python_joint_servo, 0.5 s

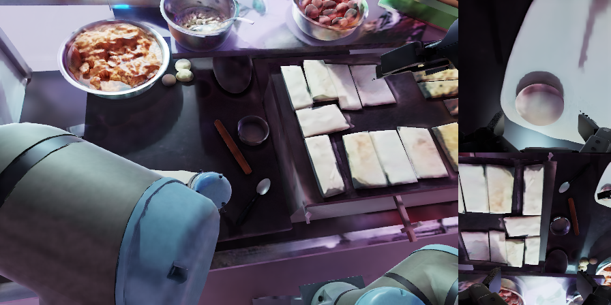R joints -70 -54 -113 -77 81 17, 376 -362 713, 45 1 -89, -2 100 0, 88. L joints -122 -127 -131 5 106 -41, 400 -13 216, 39 9 -91, -21 98 1, 88. Camera 89 2 1056, 43 -14 -89, -15 -99 8
right.servo_j([-1.227, -0.941, -1.973, -1.351, 1.417, 0.297])
right.gripper.move(0.088)
left.servo_j([-2.135, -2.213, -2.291, 0.094, 1.857, -0.720])
left.gripper.move(0.088)

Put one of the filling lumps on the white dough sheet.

left.servo_j([-2.135, -2.105, -2.297, -0.006, 1.857, -0.720])
